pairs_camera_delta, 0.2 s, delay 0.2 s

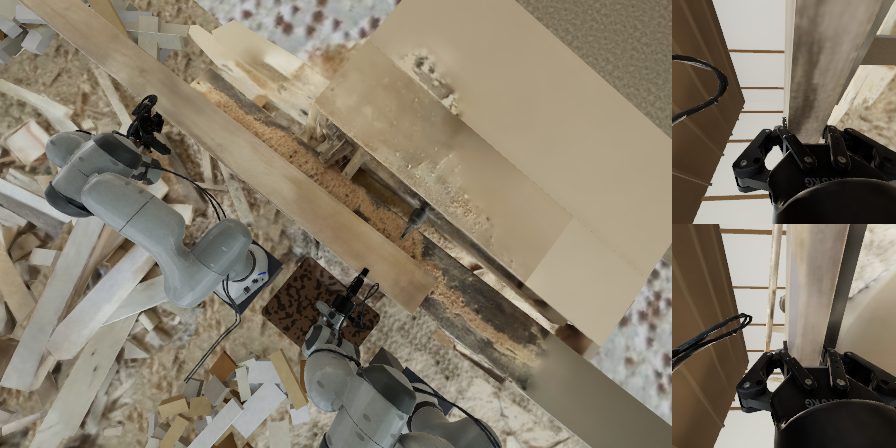R 104 168 1051, 56 -81 13, 0 16 99, 53. L -699 -469 1147, 32 -93 16, 0 17 98, 53. Camera 1094, 0 -14 -99

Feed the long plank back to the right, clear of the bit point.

R: position x=+14 y=+8 z=-7 rotation rx=+0.9 ry=+0.4 rz=+0.7 grip=-40 | L: position x=+10 y=-1 z=-14 rotation rx=+1.7 ry=+0.5 rz=+0.2 grip=-41
